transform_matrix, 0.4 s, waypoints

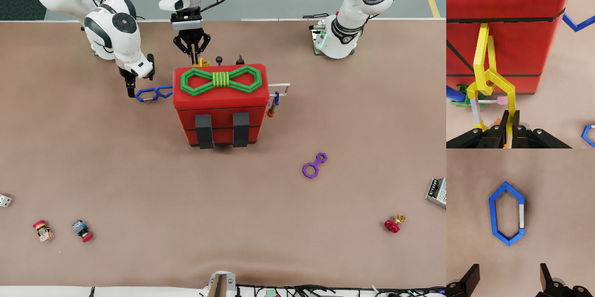R 259 -376 86, 4 -25 -97, 98 18 0, 78. L 251 -91 253, 51 5 -86, 7 -100 -2, 9. Camera 863 31 1039, -33 -2 -94, -1 100 -2
right matrix: -0.170 0.984 0.043 0.259 0.951 0.176 -0.254 -0.376 -0.258 -0.002 -0.966 0.086; gripper: 0.078
left matrix: 0.858 0.070 0.509 0.251 0.051 -0.997 0.050 -0.091 0.511 -0.017 -0.859 0.253; gripper: 0.009

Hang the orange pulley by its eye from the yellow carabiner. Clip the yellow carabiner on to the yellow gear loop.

right matrix: -0.170 0.984 0.044 0.259 0.951 0.176 -0.253 -0.376 -0.257 -0.002 -0.966 0.086
left matrix: 0.744 0.073 0.665 0.260 0.058 -0.997 0.046 -0.088 0.666 0.004 -0.746 0.237; gripper: 0.000
